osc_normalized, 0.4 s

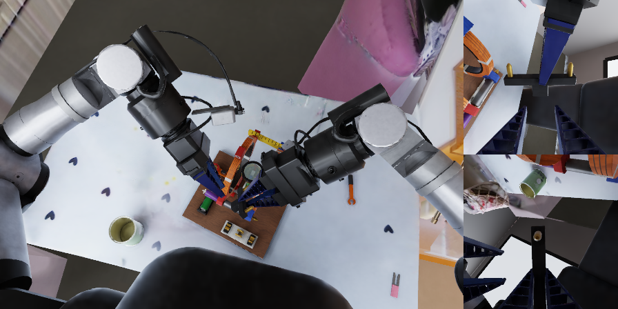R 278 -7 319, -40 70 -58, -41 -71 -57, 14. L 288 43 340, -41 -70 -58, -68 -19 71, 33. Camera 140 -12 915, 36 8 -93, 23 -97 0

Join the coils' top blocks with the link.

[-0.003, 0.001, 0.000, 0.000, 0.000, 0.000, 1.00, -0.076, -0.126, -0.121, 0.000, 0.000, 0.000, 0.35]
